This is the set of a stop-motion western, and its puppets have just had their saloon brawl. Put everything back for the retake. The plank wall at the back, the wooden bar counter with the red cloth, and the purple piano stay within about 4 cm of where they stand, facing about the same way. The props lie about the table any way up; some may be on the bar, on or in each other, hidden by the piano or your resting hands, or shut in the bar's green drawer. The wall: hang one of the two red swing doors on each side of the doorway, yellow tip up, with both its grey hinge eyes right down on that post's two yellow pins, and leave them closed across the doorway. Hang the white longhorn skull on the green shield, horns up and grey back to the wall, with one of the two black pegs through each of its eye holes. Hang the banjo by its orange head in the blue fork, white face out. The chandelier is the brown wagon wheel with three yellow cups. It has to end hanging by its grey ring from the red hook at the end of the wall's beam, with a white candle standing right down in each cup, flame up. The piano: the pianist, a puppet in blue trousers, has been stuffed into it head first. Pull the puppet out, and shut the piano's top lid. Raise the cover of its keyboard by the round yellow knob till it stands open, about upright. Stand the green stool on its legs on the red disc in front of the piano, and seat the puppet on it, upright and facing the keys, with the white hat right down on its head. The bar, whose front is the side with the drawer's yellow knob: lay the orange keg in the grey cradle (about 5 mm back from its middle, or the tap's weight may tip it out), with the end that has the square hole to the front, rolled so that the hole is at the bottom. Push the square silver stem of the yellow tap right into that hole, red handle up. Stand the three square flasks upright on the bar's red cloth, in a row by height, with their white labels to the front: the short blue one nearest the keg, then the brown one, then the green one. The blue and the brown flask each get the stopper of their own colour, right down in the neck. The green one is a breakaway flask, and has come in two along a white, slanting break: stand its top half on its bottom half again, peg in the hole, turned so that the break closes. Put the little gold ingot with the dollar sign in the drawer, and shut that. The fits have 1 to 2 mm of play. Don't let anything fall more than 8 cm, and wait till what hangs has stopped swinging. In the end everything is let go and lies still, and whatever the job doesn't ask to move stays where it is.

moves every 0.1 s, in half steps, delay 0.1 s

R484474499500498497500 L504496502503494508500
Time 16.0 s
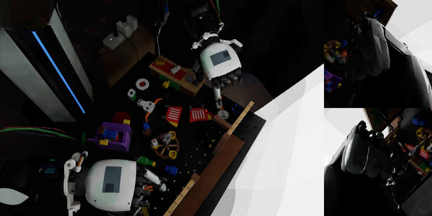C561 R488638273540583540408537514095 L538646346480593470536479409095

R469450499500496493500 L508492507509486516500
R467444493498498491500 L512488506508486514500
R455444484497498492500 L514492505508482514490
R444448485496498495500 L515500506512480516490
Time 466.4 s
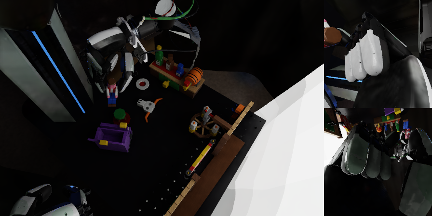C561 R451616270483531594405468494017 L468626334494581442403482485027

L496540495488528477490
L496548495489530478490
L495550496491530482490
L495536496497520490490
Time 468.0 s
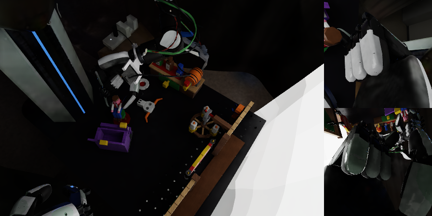C561 R451616270483531594405468494017 L468646334493578437401504516027

hold
L499508496500498500490
L499514496
L499518496
L499518496
L499518496
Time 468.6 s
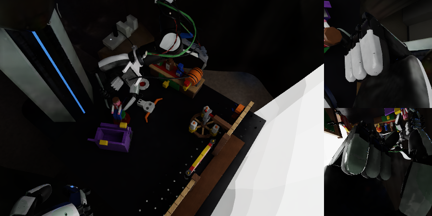C561 R451616270483531594405468494017 L468648333493578437401504516027

L498518497501498502490
L499512498
L499506498
hold
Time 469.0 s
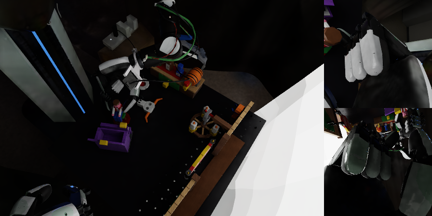C561 R451616270483531594405468494017 L468650333493578438401503515027

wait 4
L500500503
L499500506
L499500506
hold
hold
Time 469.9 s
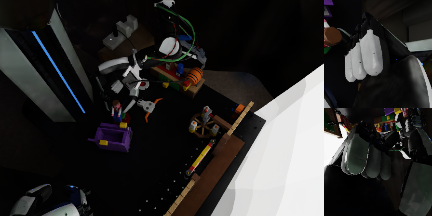C561 R451616270483531594405468494017 L467651333493578438401503515027

hold
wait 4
L500504500
L500510497
L500512497
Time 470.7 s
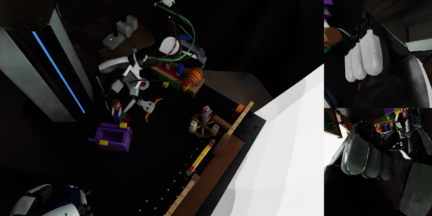C561 R451616270483531594405468494017 L467651334493578437401503515027

L502514499
L497512500501498502490
L497512500
L499508498
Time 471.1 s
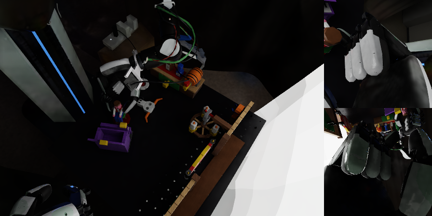C561 R451616270483531594405468494017 L468653334493578438401503514027

L499504498
hold
hold
hold
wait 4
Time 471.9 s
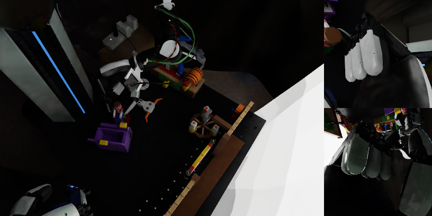C561 R451616270483531594405468494017 L468654333493578438401502514027

L500500500502500499521
L500500500502500499521
L498500501500500500517
L500500500499500498510
L500502500500500500507
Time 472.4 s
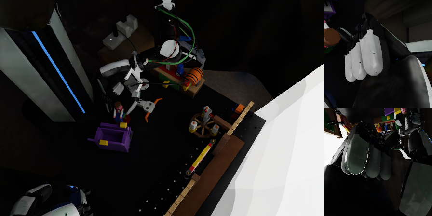C561 R451616270483531594405468494017 L468654334493578438401502514036

L500500500500500500505
L500502500500500500505
hold
hold
hold
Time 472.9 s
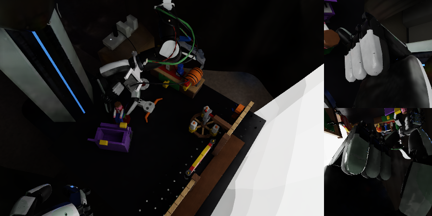C561 R451616270483531594405468494017 L467653333493578438401502514037

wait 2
R512504519489496496496 L500482510
R522508536477492490500 L500462517502502499500
R526526548474486485495 L512444526499500498500
R522544549472484483500 L527434529495494496500
R509542531481490492500 L529452525498492497500
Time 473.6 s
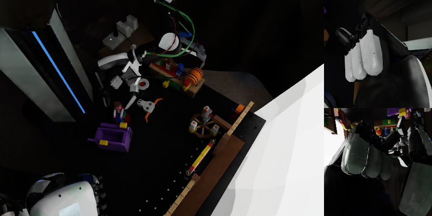C561 R457619277480545587404475491017 L467648336493579438401502515038

R502544526484492495494 L543460527497488492500
R509548526482492493495 L557462529496484491500
R511552532480490493500 L564460535494482489500
R511552542481490492492 L569460538494482489500
